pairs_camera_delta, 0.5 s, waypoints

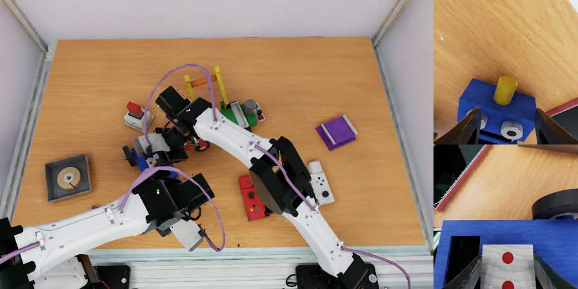R -173 48 859, -64 59 49, -47 -81 35, 36. L -104 169 784, -2 22 97, -73 67 -16, 43. Camera 863, 1 -40 -92

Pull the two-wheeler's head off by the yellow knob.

R: position x=+0 y=+2 z=+1 rotation rx=+0.3 ry=+0.0 rz=-0.4 grip=-15 | L: position x=+4 y=+0 z=+13 rotation rx=+2.1 ry=-2.9 rz=+16.5 grip=-1
